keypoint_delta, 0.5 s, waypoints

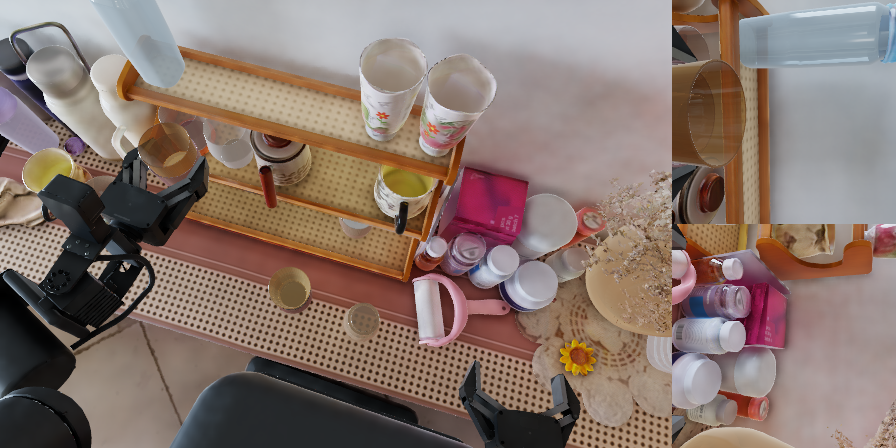R 252 636 10, 15 28 95, 99 -1 -15, 107. L -215 529 274, 36 16 92, 93 -1 -37, 68. Camera 814, 0 95 32, 100 0 0

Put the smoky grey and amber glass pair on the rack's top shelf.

L525411554495497497533494492
